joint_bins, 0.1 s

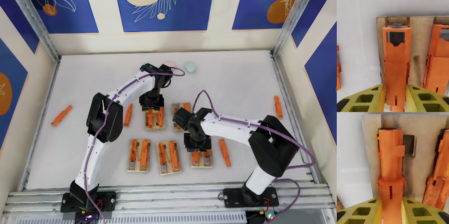R joints 47 95 58 -54 1 51, 187 -113 35, 0 -2 -100, -6 -100 2, 18. L joints -34 133 117 -78 -7 -35, 371 76 54, 1 14 -99, 3 -99 -14, 19. Camera -178 -4 954, 51 0 -86, -3 -100 -2

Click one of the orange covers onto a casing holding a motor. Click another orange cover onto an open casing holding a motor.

128 128 128 128 128 128 8 128 130 129 127 128 128 17
